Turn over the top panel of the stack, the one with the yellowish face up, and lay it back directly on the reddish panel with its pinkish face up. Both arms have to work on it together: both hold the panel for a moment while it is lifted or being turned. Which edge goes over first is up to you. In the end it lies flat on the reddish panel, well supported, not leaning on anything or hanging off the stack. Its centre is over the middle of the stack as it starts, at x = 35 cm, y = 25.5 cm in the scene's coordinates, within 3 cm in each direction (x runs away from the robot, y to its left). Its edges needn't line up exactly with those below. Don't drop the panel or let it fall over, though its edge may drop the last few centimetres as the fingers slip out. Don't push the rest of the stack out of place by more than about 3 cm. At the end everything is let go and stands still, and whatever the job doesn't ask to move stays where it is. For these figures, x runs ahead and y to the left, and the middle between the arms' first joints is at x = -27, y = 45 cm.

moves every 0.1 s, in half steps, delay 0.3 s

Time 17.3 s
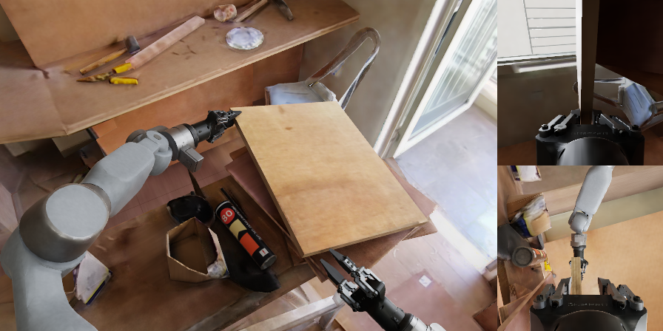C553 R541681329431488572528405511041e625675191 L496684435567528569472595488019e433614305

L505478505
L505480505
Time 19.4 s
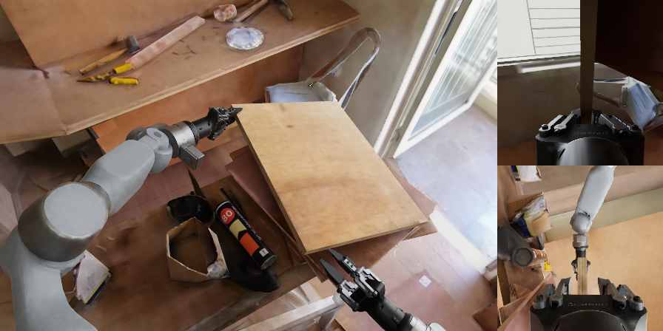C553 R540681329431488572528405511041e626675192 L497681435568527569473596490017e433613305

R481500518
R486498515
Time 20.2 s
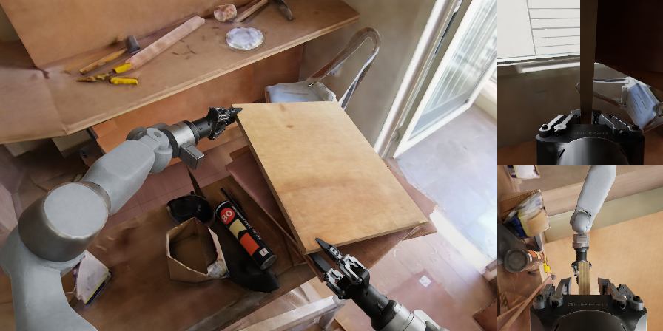C553 R534681335431488572528405511041e623682199 L497681435568527569473596490017e433613305

R494500507502500499460
R500502502500500498460
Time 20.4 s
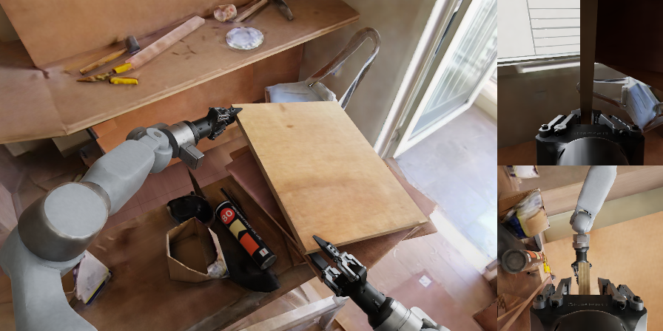C553 R533680336431488572528405511041e622683200 L497681435568527569473596490017e433613305

R500502500500500500471
R500498500500500500484
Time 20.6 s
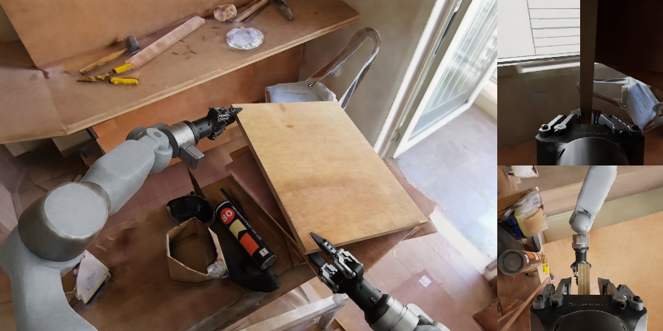C553 R531680337431488572528405511035e621685201 L497681435568527569473596490017e433613305

R500498500500500500484
R500498500500500500484
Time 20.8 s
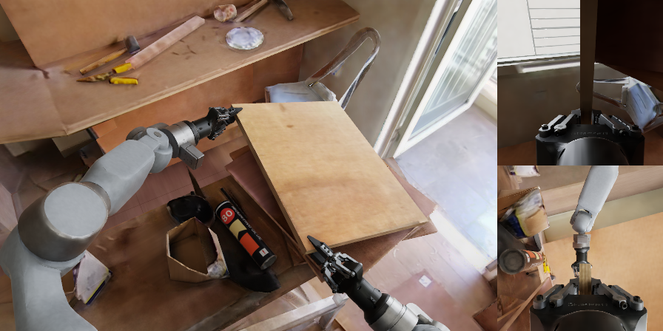C553 R531680338431488572527404510017e621685202 L497681435568527569473596490017e433613305

R503494497500498502490 L497496495500498502490
R506490493 L497492489499496504490
R509486488499496504490 L494486482499496504490e488456491
R512484484499494506490 L493486478499494506490e486454488
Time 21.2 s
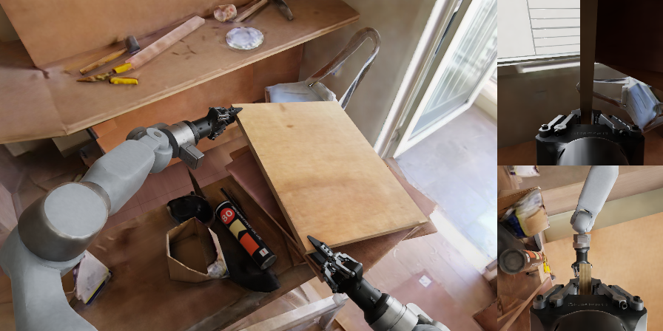C553 R531680338431488571527404511017e621685202 L497681435567527569473596490017e433612305

R512486486501494504490 L493488478499496504490
R512486486499496504490 L493488478497496503490
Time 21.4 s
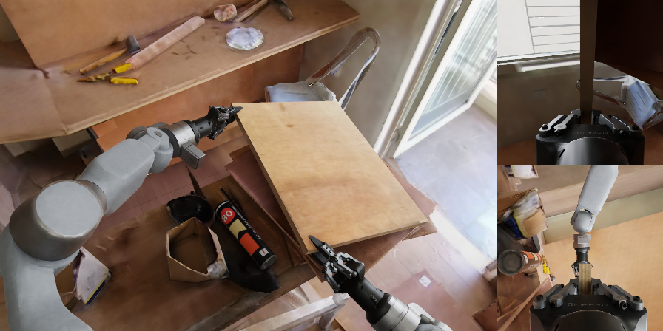C553 R532679337431488571528405511017e622684201 L496679434566528570471595489017e432609304

R512484484499496506490 L492488475497496505490
R512486486499496504490 L495486478499496506490
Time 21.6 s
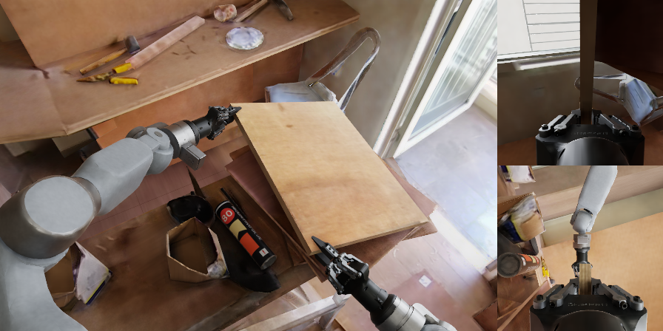C553 R533678336429487570530405512017e624683201 L496677433564529571470595488017e430605303

R511486488499496504490 L493490478497496505490
R514484487499496506490 L492490475497494505490
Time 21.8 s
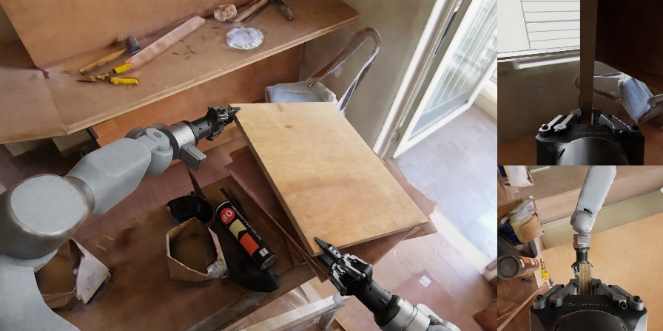C553 R534676334429486569531406513017e625681200 L495676431562530572469594487017e429602302

R511486488499496504490e530476503 L493490478497496503490
R513486489499496504490e536472505 L493492478497496503490
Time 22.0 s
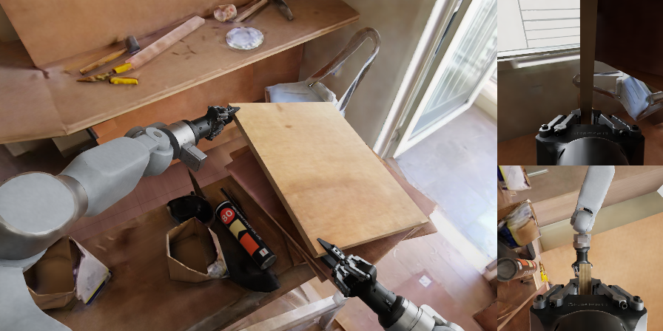C553 R535675333428485568533407514017e626680200 L495674429561532573467593487017e427598300

R514484487497496505490 L492488475497494505490
R513484489497496505490 L493488478497494505490
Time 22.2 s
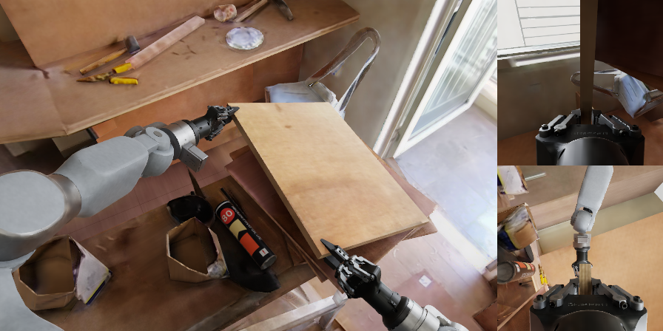C553 R537673332427484567534407515017e628678199 L494672427559533574466593485017e426595299

R513486491499496504490 L493490478497496505490
R515484489499496504490 L493488478497494505490
